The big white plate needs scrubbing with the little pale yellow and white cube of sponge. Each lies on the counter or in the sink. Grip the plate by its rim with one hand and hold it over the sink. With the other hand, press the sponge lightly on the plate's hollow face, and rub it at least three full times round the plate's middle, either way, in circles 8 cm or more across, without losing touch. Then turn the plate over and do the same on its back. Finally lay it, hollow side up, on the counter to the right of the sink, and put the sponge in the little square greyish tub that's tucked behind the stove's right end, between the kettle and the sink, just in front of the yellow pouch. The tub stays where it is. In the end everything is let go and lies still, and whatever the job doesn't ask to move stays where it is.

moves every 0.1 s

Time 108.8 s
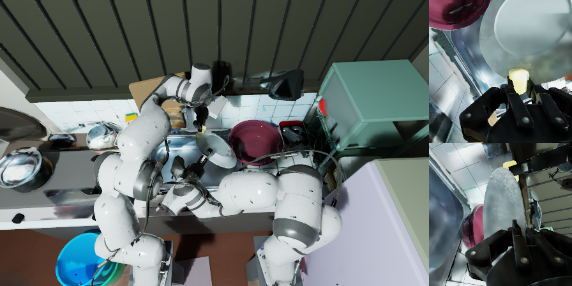C557 R492733392544515588528404503005e551648301 L484731424495599485460484410028e434657326

R477565503511489470495 L569531518487499504490
R481570502509490472495 L560538518488499504490
R486565500505493478495 L544545514491498503490
R489558498502495483495 L530549510493498502490
R492546496498497489495 L515546504495498501490
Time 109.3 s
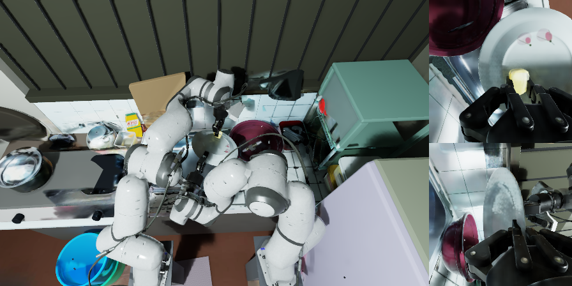C557 R488744395537489592502401488005e537659320 L503747425490596474461472412028e445673342

R493536493496498492495 L505540500497499501490
R494527492496498494495 L501530500
R495519492497498495495 L500527498
R495515492498498495495 L500523498
R496513492499498495495 L499521497
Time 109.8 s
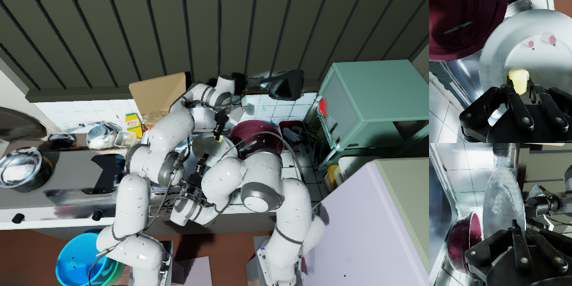C557 R488750395537491593501400490005e535662323 L503754425490596473461471412028e446676343

R496510492499498495495 L499518498
R496508492499498495495 L499516498
R496507492500498495495 L499514498
R496507492500498495495 L499514498
R496507492500498495495 L499514498
R496507492500498495495 L499514498
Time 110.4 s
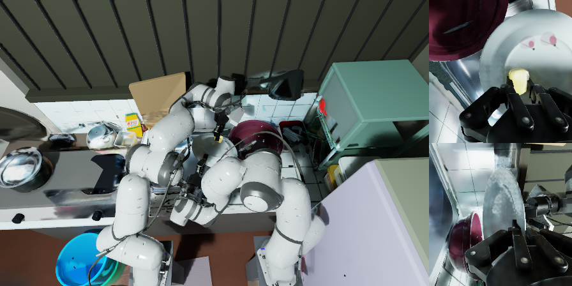C557 R488751395537491593501400490005e534662324 L503755425490596473461471412028e446675343

R496507492500498495495 L499514498
R496507493500498495495 L499513498
R498506494499498495495 L499512499
R500505497499499496495 L500511499
R502504499499500497495 L500510500
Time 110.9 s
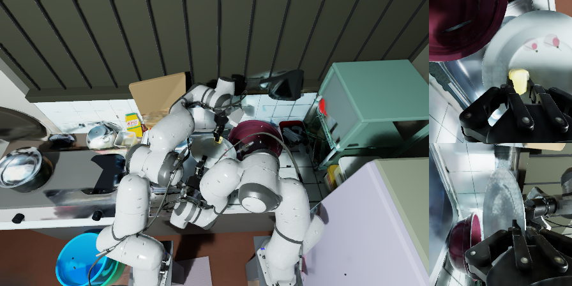C557 R486751394535490593499401490005e533663323 L503756425490596473462471412028e445675343

R503504500499500497495 L500510500
R503504500499500497495 L500510500
R502504499499500497495 L485510503
R502504499499500497495 L470510506
R503504499499500497495 L465510506
R506504499498501497495 L457505498
R509504500498502497495 L453501488
R512504501498503497495 L457500483
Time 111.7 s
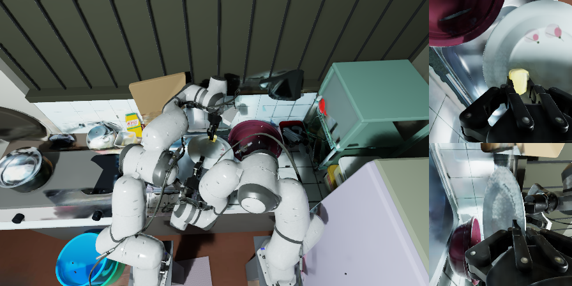C557 R483751392531489595499401489005e532663323 L494755426491596474463473411028e441671341

R515505503498504497495 L460497470
R519506504497505497495 L462495458496501501490
R520507505497506497495 L469495456496501501490
R520507506497506497495 L479495449496501500490
R520507505497506498495 L490497445497501500490
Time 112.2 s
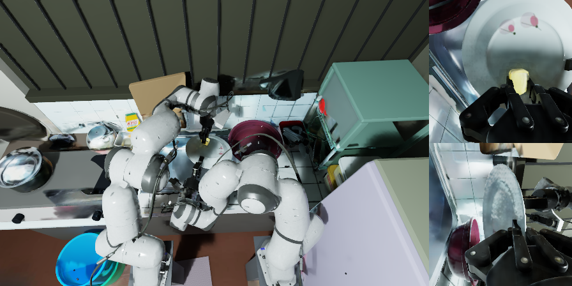C557 R482750392530488595498401488005e532663323 L485751417490596475463473411028e436661331

R519507505497505498495 L496500449497501499490
R518507504497505498495 L507502449497501499490
R517507504497505498495 L517503449497501499490
R516507504497504499495 L521505454496500500490
R515507504497504499495 L531508459496500500490
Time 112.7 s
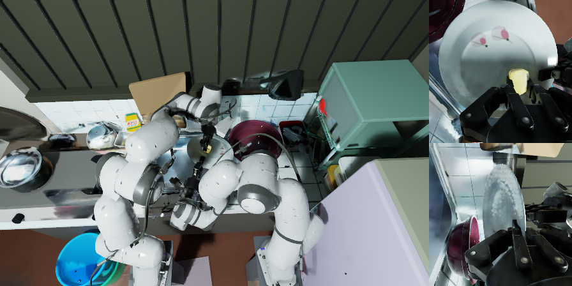C557 R484751392532488594498401488005e532663323 L488748404490596475461473412028e435655321

R514507504497503499495 L539511464496499500490
R513507504497503499495 L539512471497499499490
R512507504497503499495 L545515481497499499490
R511507503497503499495 L550518489497499498490
R510507502497502499495 L547519495496499498490
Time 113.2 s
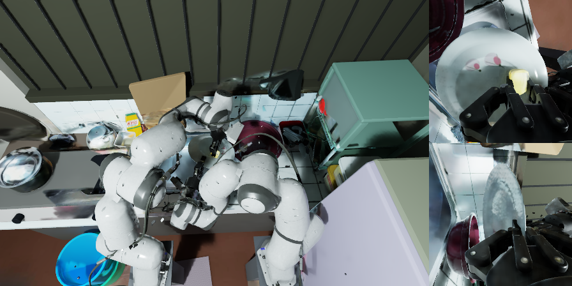C557 R485751393533488594497401488005e532663323 L500749397489596476462473412028e438655320

R508506502497502499495 L548522508496499498490
R507506502497502499495 L549525519495499498490
R507506501497501499495 L543525522496499499490
R506506501497501499495 L536526532496499500490
R505505500497501499495 L528527540496500501490
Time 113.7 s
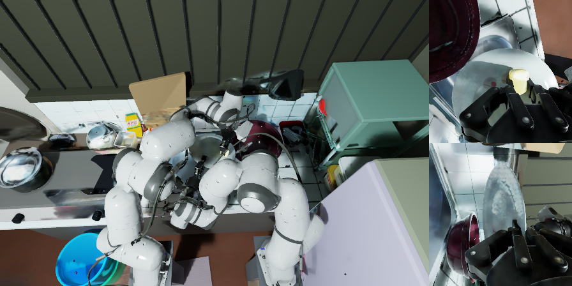C557 R486751393534488593497401488005e532663323 L512753402491596475462473412028e443661328

R505505500497501499495 L521525539496500501490
R505505500497501499495 L510524544497500501490
R505505500497501499495 L500524549
R505504500497501499495 L495521544
R506504500497501499495 L484519542
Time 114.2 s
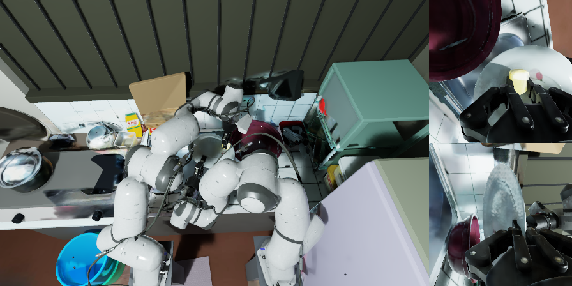C557 R485751393533489594498401489005e532663323 L513756415492596474463473411028e447670338

R507504500497501498495 L474517540498502501490
R507504499498502498495 L472515535498502501490
R509504499498502498495 L462511528497502501490
R509504499498502498495 L455508522497502502490
R510504499498502498495 L456508516497502502490
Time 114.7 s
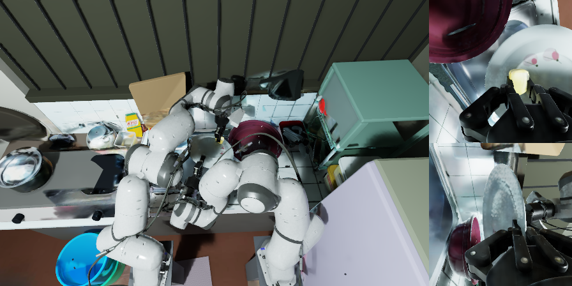C557 R484751393532489594499401489005e532663323 L504757425493596474463474411028e445673342

R512504499498503498495 L452504504497502503490
R513504500498503498495 L449500493497502503490
R514504500498504498495 L453500487497503503490
R515504500498504497495 L454497475497503503490
R515504501498504497495 L458495465498502502490
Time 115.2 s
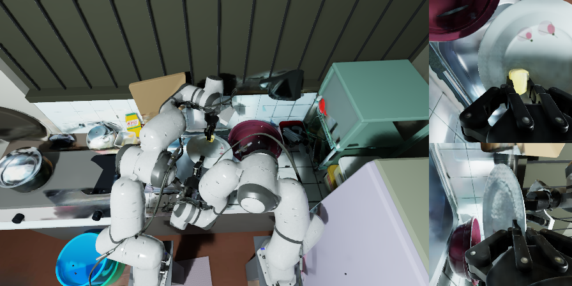C557 R483751393531489594499401489005e532663323 L491754425492596474463473411028e440668339

R515504501498504497495 L466497464498502501490
R515504501498504498495 L475496455497502501490
R515505501497504498495 L484496447497502500490
R515505501497504498495 L490499450497502500490
R515506501497504498495 L502500448497501499490
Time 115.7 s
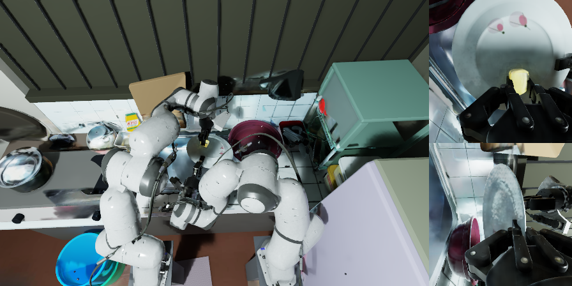C557 R483751393532488594498401488005e532663323 L485750414490596475463473411028e436658328

R515506501497504498495 L512501447496501499490
R515506501497504498495 L516503452496501499490
R514506501497503498495 L527506456497500500490
R513506501497503499495 L536509460497499500490
R512506501497503499495 L536510466497499499490
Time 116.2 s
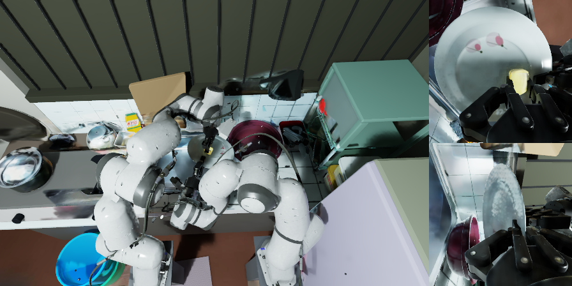C557 R484751393532488594498401488005e532663323 L491748401489596475462472412028e436654320

R511506502497503499495 L543513475497499499490
R510506502497502499495 L547516483497499499490
R510506502497502499495 L545516489497499498490
R509506502497502499495 L549520501496499498490
R509506502497502499495 L551523512496499498490
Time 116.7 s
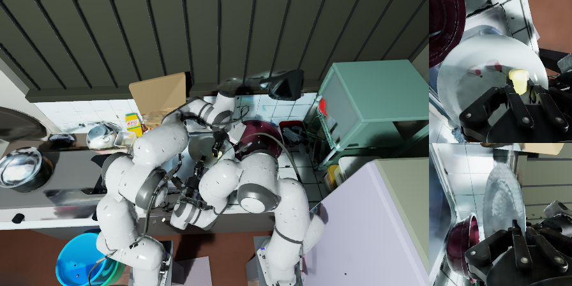C557 R485751393533488594497401488005e532663323 L503750397489596476462473412028e439656321

R508506502497502499495 L547524516496499498490
R507506501497502499495 L541526527496499499490
R506506500497501499495 L535527536496500500490
R505505499497501499495 L527525536496500501490
R505505499497501499495 L516525543496500501490
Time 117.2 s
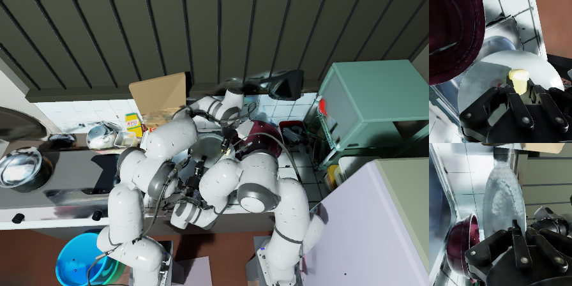C557 R486751393534488593498401488005e532663323 L513754405491596474461473412028e445663331

R505505499497501499495 L507524548497500501490
R505505499497501499495 L502523544
R505505499497501499495 L490521544
R506505499497501498495 L480519543498502502490
R506504499497501498495 L477516538498502502490
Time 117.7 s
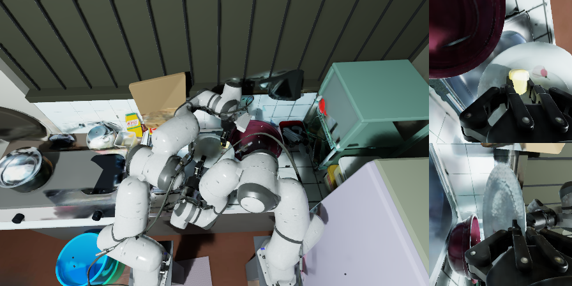C557 R485751394533489594498401488005e532663323 L511757418492596474463473411028e447672339

R508504499497502498495 L468513533498502502490
R508504499497502498495 L460511528497502501490
R509504499497502498495 L459509521497502502490
R510504499497502498495 L454506511497502502490
R511504500497503497495 L450502501497502502490
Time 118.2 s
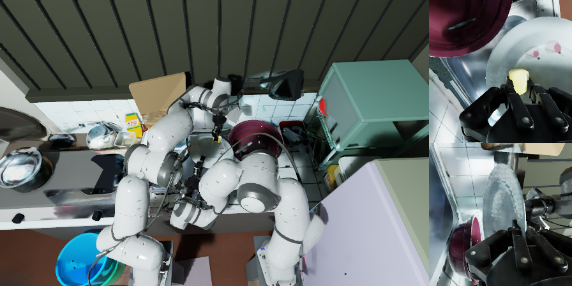C557 R484751393532489594499401489005e532663323 L500757426493596474463473411028e444673342

R512504500498503497495 L454501494497503502490
R513504500498503497495 L454497481497503502490
R514504501498503497495 L455495471498502502490
R514504501498503497495 L463496469498502502490
R514504501498503497495 L471495459498502501490
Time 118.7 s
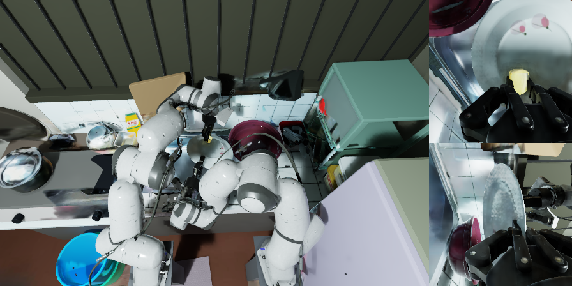C557 R483751393532489594499401489005e532663323 L488753423491596474463473411028e439665336

R514504501498503497495 L478495451497502501490
R514505501497503498495 L485497453497502500490
R513505501497503498495 L496498449497501500490
R511505502498503499495 L505499447497501499490
R508504501498502500495 L510501453497501499490
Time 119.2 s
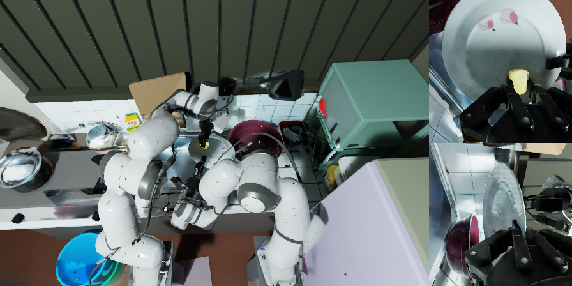C557 R485751393533488594496401489005e532663323 L485750410490596474462472412028e436657325

R506504501 L521503455
R505504501 L531506457
R504504502 L533508463
R503504501 L541511470
R502503501 L546513477497499499490
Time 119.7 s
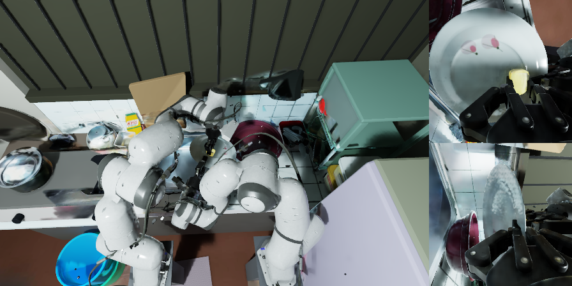C557 R487752393534488593495401489005e532663324 L494749399489596474462472412028e437654320

R501503501 L544514483497499498490
R500503500 L548518495497499498490
R499503500 L551521505496499498490
R498502500 L548521510496499498490
R497502500 L546524522496499499490
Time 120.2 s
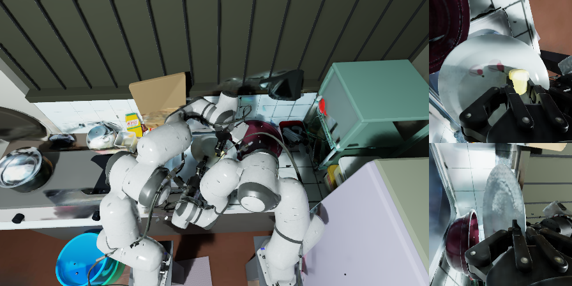C557 R488752394535488593495401489005e532663324 L506751398490596475462473412028e441657323

R497502499 L542526531496499499490
R496502499 L534525531496499500490
R495502498 L524525539497500500490
R495502498 L515525546497500501490
R495501498 L509523543
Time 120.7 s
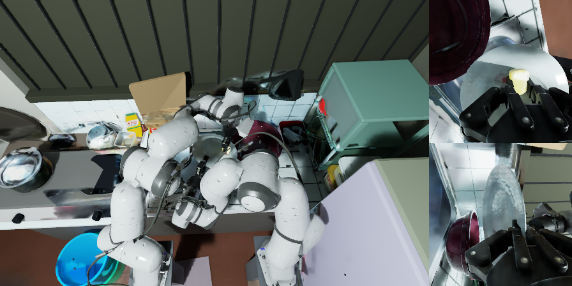C557 R488752394535488593496401489005e532663324 L514755409492596474462473411028e446666333

R495501498 L497522545497500502490
R496501498 L487520545498501501490
R496500498 L484517540498502501490
R497500498 L474514536498502501490
R498500499 L465511531498503502490
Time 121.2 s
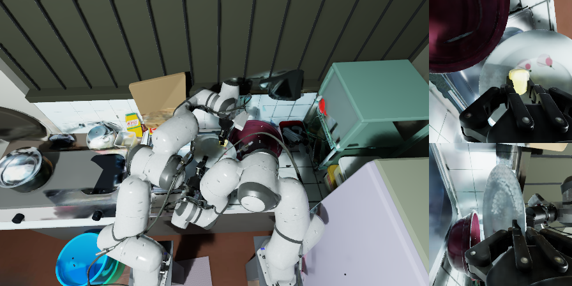C557 R487752394534489593496401490005e532663324 L509757421493596474464473411028e447673340

L465510526497503502490
L458506517497503502490
L454504508497502502490
L457503502497502502490
L455498489497502502490
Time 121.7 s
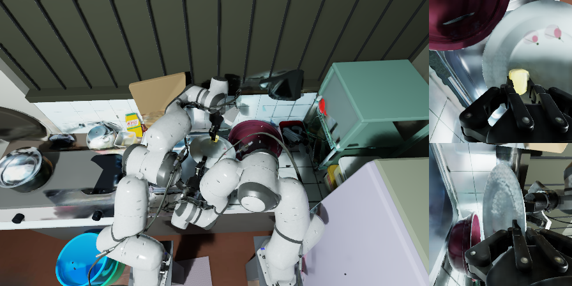C557 R486752393534489594497401490005e532663324 L497757427493596474464473411028e443672341

R502500500 L454495477498503502490
R503500501 L460495474498503502490
R503500501 L466494464498502501490
R503500501 L474494459498502501490
R503501500 L480495457498502500490
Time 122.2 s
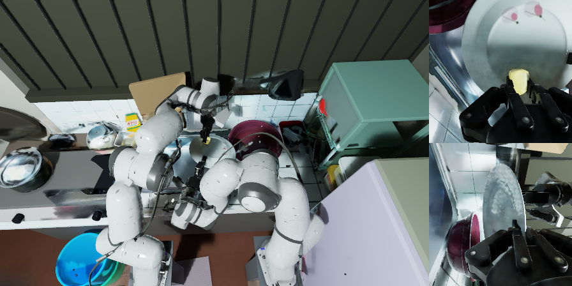C557 R486752393534489593496401490005e532663324 L486753420490596474464472411028e438663334

R503502500 L487498464497502500490
R502501500 L493500467497502499490
L499502471497501498490
L502503473497501498490
L504504474497501499490
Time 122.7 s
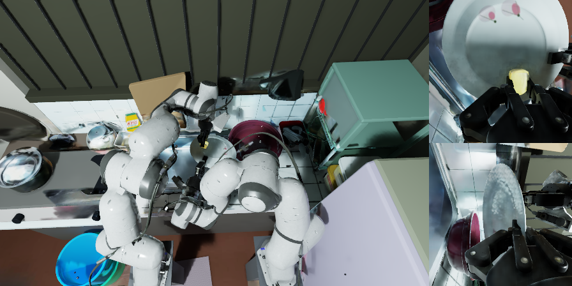C557 R487752393535489593496401490005e533663324 L484750412490596474463472411028e436658326

L504504475497501499490
L505504477497501499490
L506504478497501499490
L506504478497501499490
L507504479497500499490
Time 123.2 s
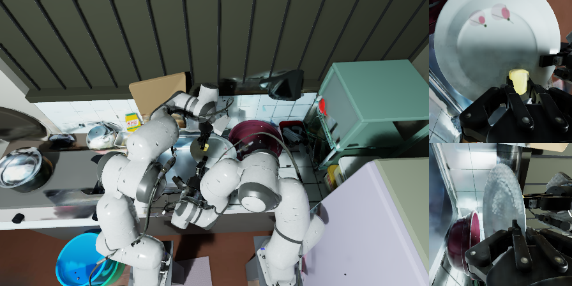C557 R487752393535490593496401490005e533663324 L484750408490596474462472412028e435656323

L507504482497500499490
L506505484497500499490
L506505487497500499490
L506506488497500499490
L506506488497500499490
L506506488497500499490
L506506488497500499490
L506506489497500499490
L507502490497500499490
L508498491497500499490
L509488493497500499490
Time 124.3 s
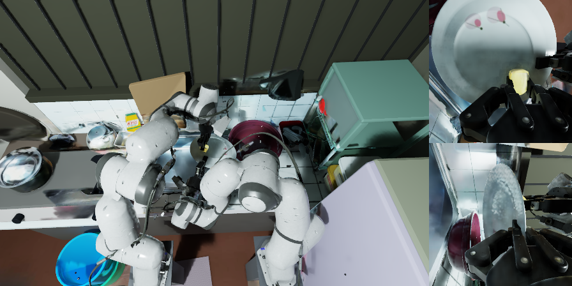C557 R487752393535490593497401490005e533663324 L484749407490596474462472412028e435655321

L511479496497500499490
R500501499499500501495 L508469499498501498490
R500501498498501502495 L504461504499502498490
R501497494495502506495 L494458508501505497490
R502492490492504510495 L485457512503508495490
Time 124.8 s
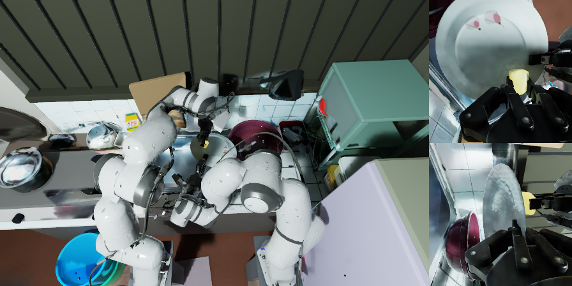C557 R488749394536491593500400490005e535660321 L484739408490597476460474412028e434653319

R504482486488507516495 L469464514505511494490
R505472483486509521495 L457471514507513494490
R505469485484510526495 L447480512508515493490
R504468487483511529495 L442487511510516493490
R501477493482512530495 L440492508511517493490
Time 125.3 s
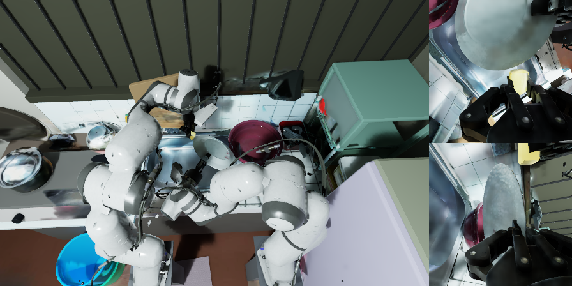C557 R491739390547519586529404505005e547650308 L466730415495599487446487417028e428649311

R498486498481512531495 L440494505511517493490
R494500505480512532495 L442496501509517494490
R490511511479512532495 L443497499508516494490
R488517515479512533495 L446500497507515495490
R486520518479513533495 L447502496506514496490
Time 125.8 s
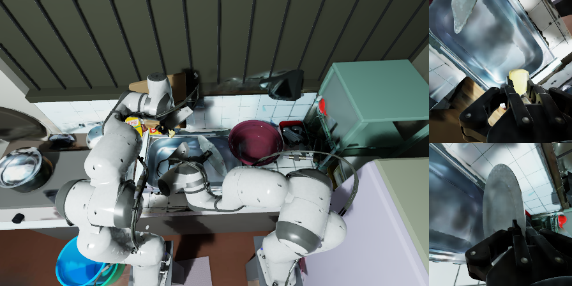C557 R493739391546556569565426516005e556646295 L441729416498600499432498427028e423646299

R485520518480514534495 L448504494504513497490
R484518517482515535495 L449505494503513497490
R483515514488520535495 L449505495503513498490
R483512512493525535495 L449505496503512498490
R483509509501535536495 L449506499503511498490
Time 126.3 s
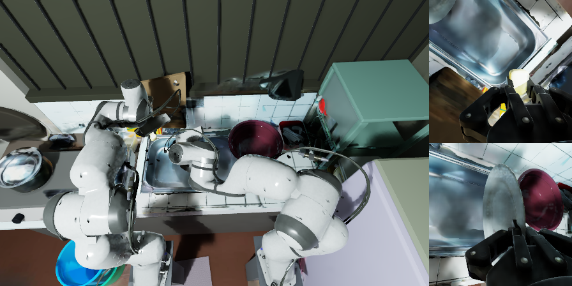C557 R492744397532581549592461505005e558646296 L418732414499600503423501436028e419645293

R483507506506543536495 L449507501502510499490
R483505504512551536495 L449510506502509499490
R484503502514555535495 L450512511502508499490
R485503502516558535495 L451515517501506499490
R485502501517560536495 L451518523500505499490
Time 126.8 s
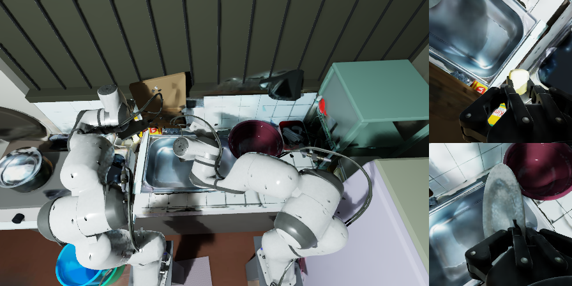C557 R491745398527585545581505442005e559646296 L397736413500600505418503442028e417645294

R485502501517561536495 L452520528500503499490
R485502501517561536495 L452521533
R489502500517558533495 L452521537
R493502500518556530495 L453521539
R503503498517551523495 L457523541
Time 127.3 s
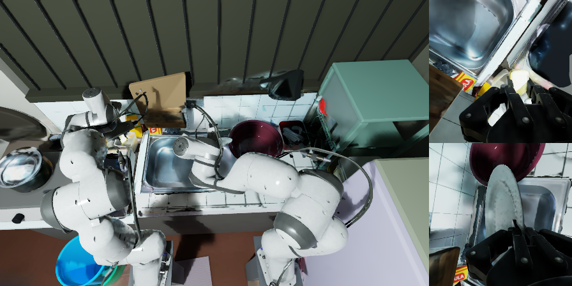C557 R491745398527585545513543411005e558646296 L377744419500600506418503443028e413647304

R513503496517547516495 L462525542
R527503493516541506495 L469529544499503499490
R536503491516536499495 L475531546499503499490
R544503487515532494495 L482534548
R549504484514530491495 L487536549
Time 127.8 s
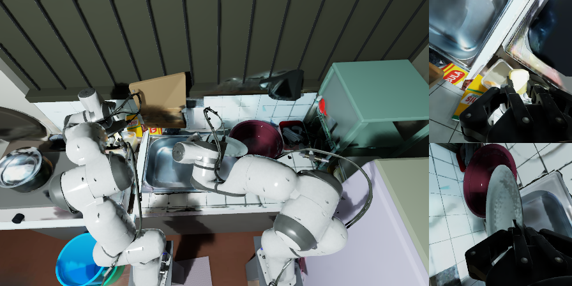C557 R505746395547577544470560426005e558646295 L366754429500600505418503443029e410652319

R553505481514529490495 L492536547
R555505480513528489495 L494535545
R557507478513527489495 L496530541
R559508477512526489495 L497526537
R560510476512524490495 L498519531
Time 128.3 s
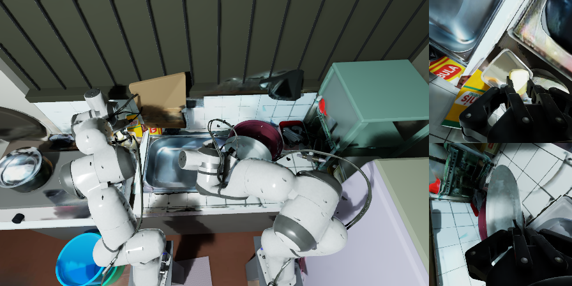C557 R529749387571562533457575451005e558646295 L363765438499600504418501443029e408659331

R561511475511522490495 L500515526501502498490
R561512475510520490495e505499503 L502510521501502498490
R562513474510519491495e505499502 L503506517501502498490
R561515475509517491495 L504504515500502497490
R560517474508515492495 L504504514500502497490
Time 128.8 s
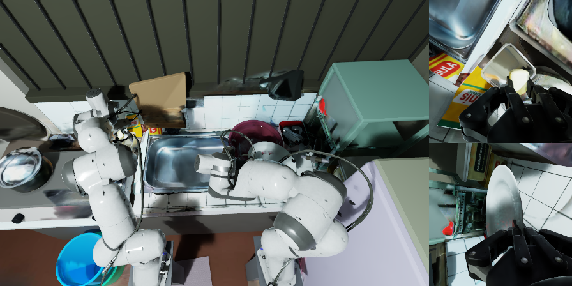C557 R555755378584551518455585473005e559645295 L362767441498600505418501443029e408662333

R559520475506513492495 L505504513500502497490
R559523476506511493495 L505505512500502497490
R558529480505509494495 L506505512500502497490
R556535483504508496495 L506505512500502497490
R551544488503506497495 L506505512500502497490
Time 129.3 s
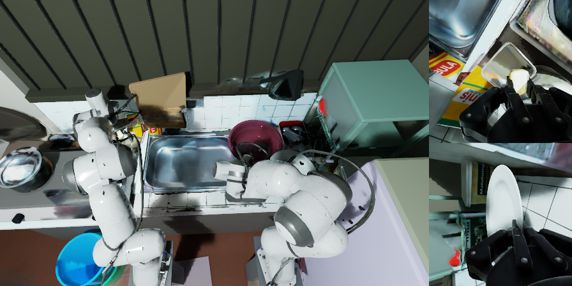C557 R579763369590542508459590487005e561646297 L362767441498600505418501443029e407662334

R546551492502505498495 L506505512500502497490
R537560498501504499495 L506505511500502497490
R529566503500504500495 L504505510499502498490
R518565507499503500495 L502503506
R510563510498503500495 L502501504
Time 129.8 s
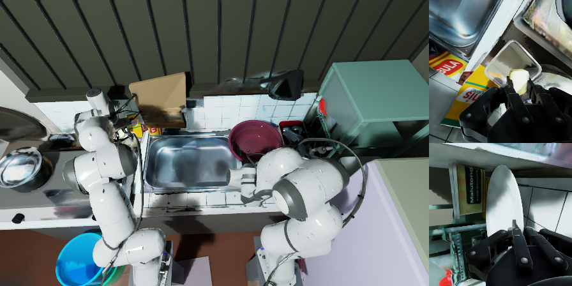C557 R595780368592540507461592492005e563648312 L363768444500600506417503444029e407663335

R502552511498502500495 L502500502
R498542512 L502500501
R496529510 L502500500
R496519507
R497512505
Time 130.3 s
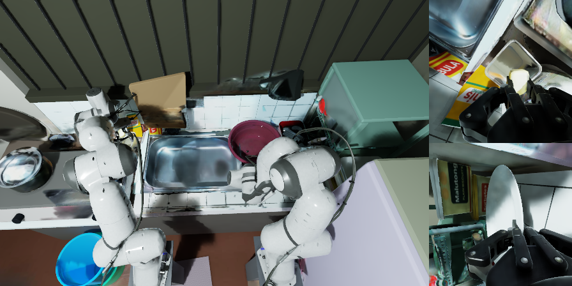C557 R595790370591541505459591492005e565654327 L363768444500600505417503444029e407664336

R498508504
R499507503
R499506503
R499506502
R499506501
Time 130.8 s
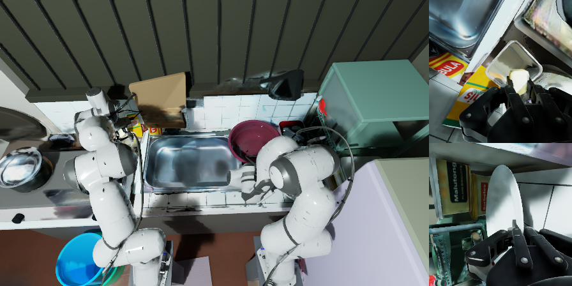C557 R595791371591541505459591491005e565655329 L363768444501600504417503444029e407664336

R499504500
R499503500
hold
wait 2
R498506501 L499509501
R498511502 L498517501
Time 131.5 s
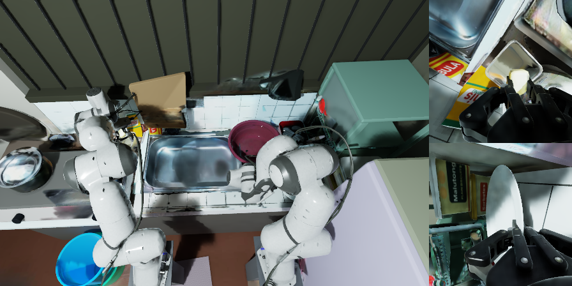C557 R595792371591541504460591491005e566656331 L363769444501600504417503444029e406664337

R497515503 L498531502
R497518503499500500495 L498542504
R497516503 L498541505
R496516503 L498544505
R496516503 L498545504
